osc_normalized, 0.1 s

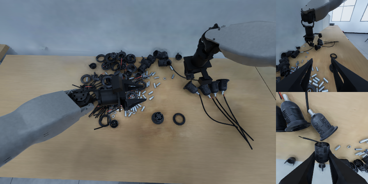R 608 -98 57, 5 1 -100, -24 97 0, 36. L 439 127 148, 25 -96 -12, -97 -25 0, 54. Base. Head 0 62. Camera 247 122 573, 42 4 -91, 8 -100 -1

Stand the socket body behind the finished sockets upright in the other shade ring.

[0.002, 0.004, 0.067, 0.010, 0.021, -0.039, 0.47, -0.005, -0.090, -0.009, 0.000, 0.000, 0.000, -0.19, 0.000, 0.000, 0.000, 0.000, 0.000]
